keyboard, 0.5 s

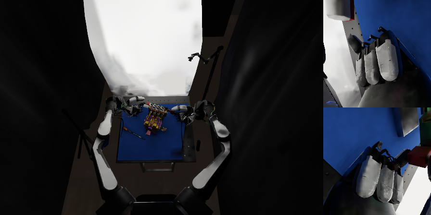R 77 1126 670, -82 1 58, 3 -100 5, 24, tips 47 99 66, 49 48 71, 27 75 4, 40 74 -11, 54 71 -26. L -124 1126 750, 58 2 81, 2 100 -4, 39, tips 28 -108 73, 29 -45 76, 13 -73 13, 26 -76 -3, 41 -77 -14. Camera 1206, 0 85 53, 100 0 0

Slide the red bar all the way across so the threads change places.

R> x24 L> d1 f1 s4 k1 e1 z5
